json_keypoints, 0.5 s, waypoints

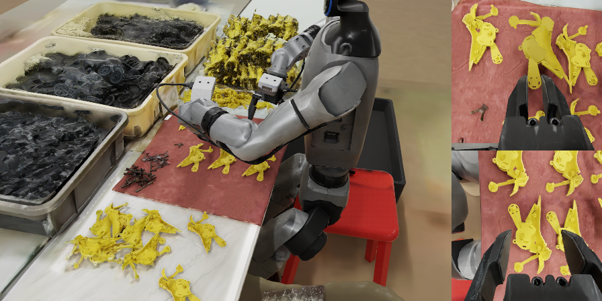R 165 -94 50, 19 57 -80, 98 -14 13, 56. L 295 -60 46, -2 -73 -68, -100 -4 7, 15. Camera 51 863 687, 17 -78 -60, -98 -21 0
{"right": {"points": [142.8, -163.1, 145.4, 128.0, -88.8, 44.8, 202.9, -99.8, 54.7]}, "left": {"points": [297.9, 27.5, 128.0, 278.0, -61.0, 47.6, 312.9, -59.7, 45.1]}}

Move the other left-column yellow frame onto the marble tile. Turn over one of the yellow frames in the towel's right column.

{"right": {"points": [152.1, -161.0, 137.8, 123.5, -90.0, 37.6, 199.8, -101.7, 37.2]}, "left": {"points": [293.8, 25.4, 122.4, 287.3, -60.3, 38.1, 307.3, -60.0, 38.6]}}
